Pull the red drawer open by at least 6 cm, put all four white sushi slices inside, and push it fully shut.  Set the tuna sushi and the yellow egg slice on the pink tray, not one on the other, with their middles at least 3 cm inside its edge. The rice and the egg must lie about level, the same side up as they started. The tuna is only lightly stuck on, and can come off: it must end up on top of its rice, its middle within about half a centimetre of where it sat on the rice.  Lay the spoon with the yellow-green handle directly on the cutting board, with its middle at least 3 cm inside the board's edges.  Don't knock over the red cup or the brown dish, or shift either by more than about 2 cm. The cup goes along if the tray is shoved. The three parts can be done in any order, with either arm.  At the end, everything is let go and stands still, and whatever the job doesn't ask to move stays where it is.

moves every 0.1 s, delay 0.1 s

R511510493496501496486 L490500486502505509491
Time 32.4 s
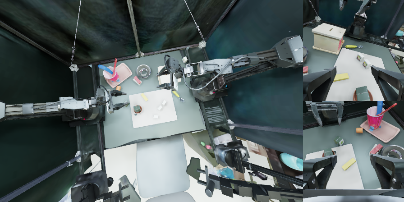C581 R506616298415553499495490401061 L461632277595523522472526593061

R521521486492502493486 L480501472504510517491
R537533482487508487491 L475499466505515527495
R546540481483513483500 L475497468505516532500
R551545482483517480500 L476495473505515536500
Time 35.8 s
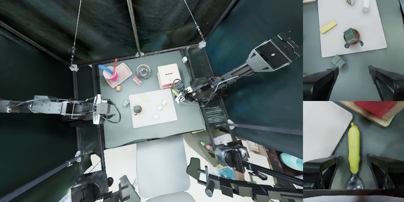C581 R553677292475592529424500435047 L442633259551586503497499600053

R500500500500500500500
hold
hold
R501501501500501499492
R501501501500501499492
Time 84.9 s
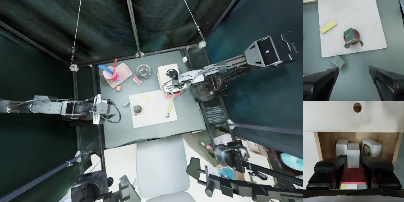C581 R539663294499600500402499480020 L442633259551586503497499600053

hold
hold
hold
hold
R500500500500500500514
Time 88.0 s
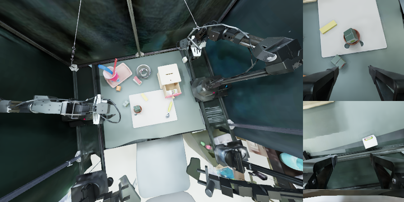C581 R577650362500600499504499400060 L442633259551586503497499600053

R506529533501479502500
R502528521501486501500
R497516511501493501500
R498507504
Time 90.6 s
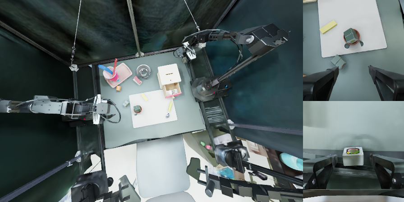C581 R576672372500600499531499405060 L442633259551586503497499600053

R500499501500501501461
R500499501500500500461
R501500500500500500474
R501499501500500500486
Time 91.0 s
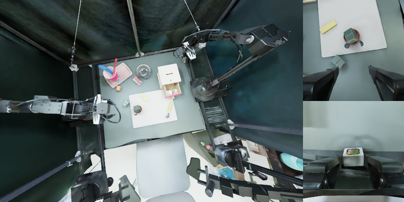C581 R576672372499600499530499405037 L442633259551586503497499600053

R500499501500500500486
R500499501501500500486
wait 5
R499491502
R498482503
R498475504
R497472505
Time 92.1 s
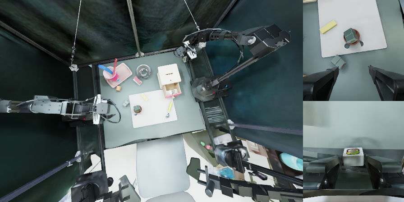C581 R577669372500600499530499405037 L442633259551586503497499600053

R496472503501498501490
R495473502500495501490
R489469495500489501490
R485464489500485501490
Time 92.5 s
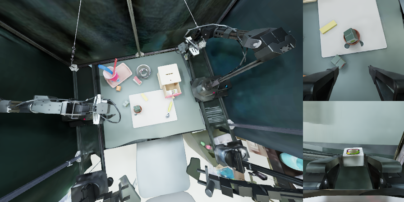C581 R576660372500600499533499406037 L442633259551586503497499600053

R476458473501477501490
R471455462501471501490
R467460448501465501490
R467466441500462500490
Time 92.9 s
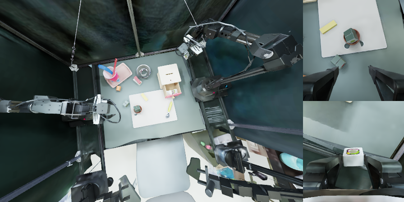C581 R569646362499600499558500419037 L442633259551586503497499600053

R468476437500460500490
R470484435500460499490
R471490436500461499490
R472494436499462499490
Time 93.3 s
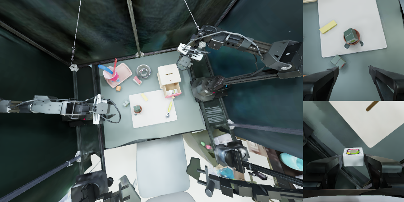C581 R557637340499600500589501455037 L442633259551586503497499600053

R472500436499464499490
R472503438499465499490
R472508443500470499490
R472513450500475499490
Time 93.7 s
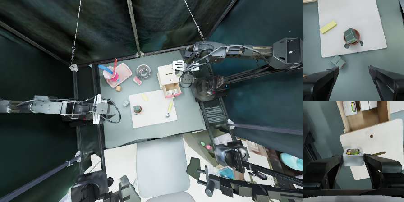C581 R547637318499600499600501497037 L442633259551586503497499600053

R476519464500482499490
R479524475500487500490
R487530487500493500490
R494537495500496499490
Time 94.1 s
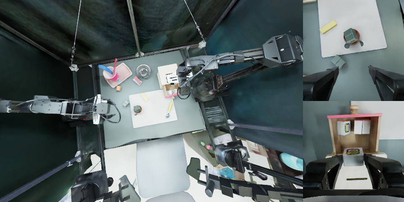C581 R540643306499600499599501517037 L442633259551586503497499600053

R498540498
R499539499
R500534499
R500528499
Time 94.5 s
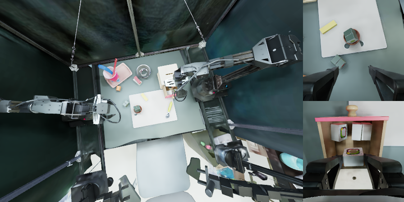C581 R538655305499600499598501519037 L442633259551586503497499600053

R501522499
R501518500
R501513500
R501508500
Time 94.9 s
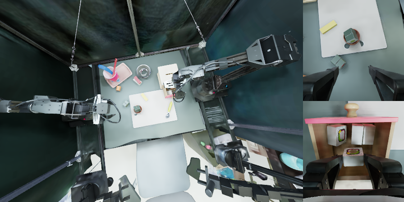C581 R538661305499600499598501519037 L442633259551586503497499600053

R501505500
R502505500
R502505500
R502505500
R501504500
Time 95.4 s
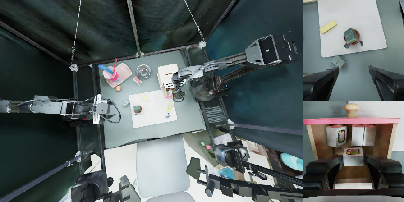C581 R539662305499600499598501519037 L442633259551586503497499600053

R501502501
hold
hold
hold
R499500501500500500514
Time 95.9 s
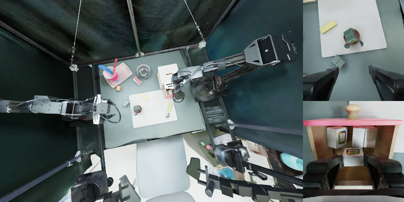C581 R539663304500600499598500520037 L442633259551586503497499600053

R500500501500500500514
R500500501500500500510
hold
hold
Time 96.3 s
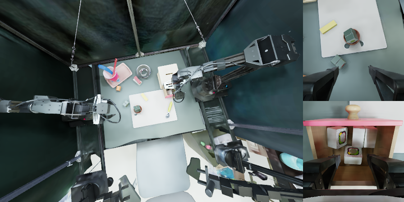C581 R539663304500600499598500520048 L442633259551586503497499600053

hold
R498482500
R496463498
R495451488501496501500
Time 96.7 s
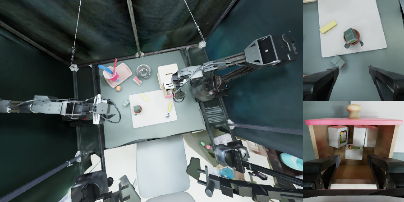C581 R539660305501600499598499521048 L442633259551586503497499600053

R497449477502493502500
R503457459508493504460
R508464446515495506460
R511480443522499507474
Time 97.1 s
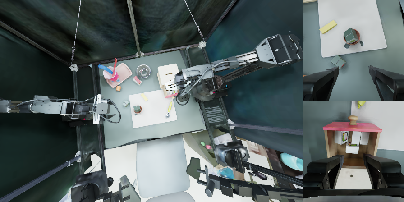C581 R539646297500600507597498525025 L442633259551586503497499600053

R511493446526502509493
R506515460525504508500
R502529470523504506500
R498532484517503504500
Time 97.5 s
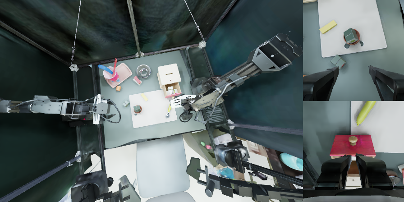C581 R543647281494593536598498520006 L442633259551586503497499600053

R497528491511501504500
R498516494505500503500
R500507496
R501501497
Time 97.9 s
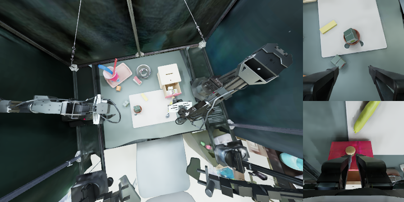C581 R542655278493588548599499517006 L442633259551586503497499600053

R502500497
R503500497
R502501497
R501500498
